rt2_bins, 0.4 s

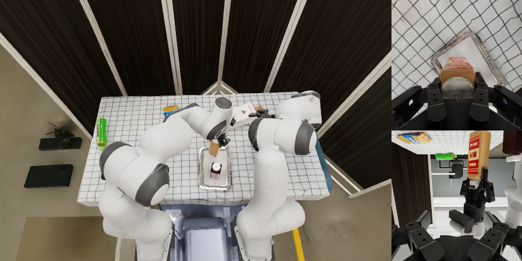R 469 -265 262, -3 100 0, -100 -3 1, 85. L 399 -84 195, -4 4 -100, -62 -79 0, 43. Camera -118 13 1253, 49 1 -87, -3 -100 -2

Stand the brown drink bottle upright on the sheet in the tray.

0 128 128 127 128 128 129 0 117 128 104 130 129 173 246
